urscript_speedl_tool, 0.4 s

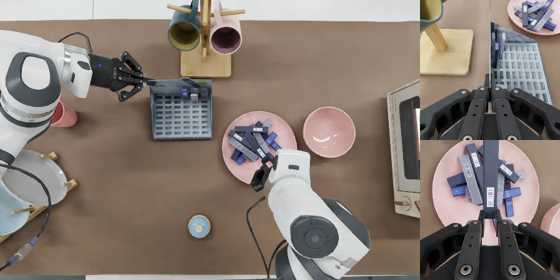R 157 747 29, -1 93 37, 78 -22 58, 18. L -161 722 243, 77 63 1, 2 0 -100, 3. Camera 854, 0 99 12, 100 0 0

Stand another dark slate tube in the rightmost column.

speedl(in_tool([0.040, -0.029, -0.017, -0.21, 0.08, -0.67]), a=5) # right
rq_move(254) # right
speedl(in_tool([0.000, 0.000, 0.000, 0.00, 0.00, 0.00]), a=5) # left
rq_move(255) # left
